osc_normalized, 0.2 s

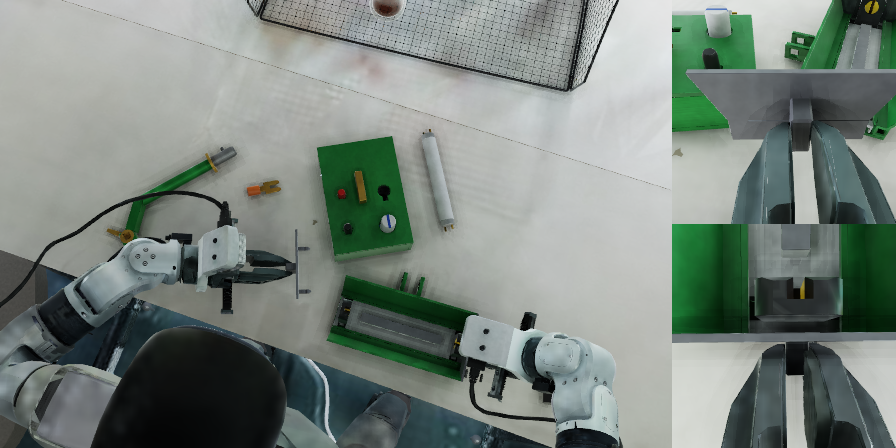R 210 -228 24, -2 50 -87, 100 4 0, 9. L 222 45 78, 33 -89 -30, -93 -36 4, 8. Camera 83 -81 889, 26 10 -96, 33 -95 -1

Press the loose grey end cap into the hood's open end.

[0.000, 0.000, 0.000, 0.000, 0.000, 0.000, 1.00, -0.050, -0.121, -0.163, -0.039, -0.063, -0.265, 1.00]
